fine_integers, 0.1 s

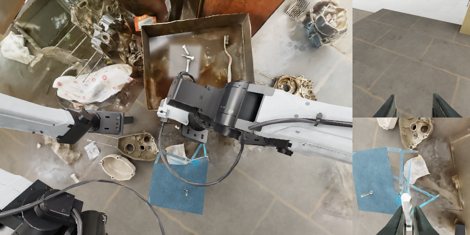R 1 -10 470, -37 33 -86, 88 -15 -44, 10. L -311 139 646, -94 3 -35, 2 100 1, 35. Camera 39 5 933, -1 3 -100, 7 -100 -3
97,-956,46951,-20559,-16254,1208,1029,-31106,13929,64587,-196,-19266,-222,3477

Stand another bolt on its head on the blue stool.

-4696,-2067,45974,-17919,-17587,1158,0,-31101,13924,64576,-195,-19268,-224,3530
